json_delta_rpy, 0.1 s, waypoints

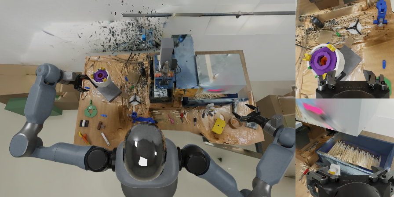R 294 -572 282, 70 40 -60, 49 -87 -2, 103. L 463 377 293, 20 -34 -92, -97 7 -24, 68. Camera -16 -15 1283, 36 1 -93, -1 -100 -1

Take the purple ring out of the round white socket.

{"left": {"position": {"x": 10.0, "y": -2.1, "z": 2.0}, "rotation": {"roll": 1.3, "pitch": -0.1, "yaw": -2.7}}}
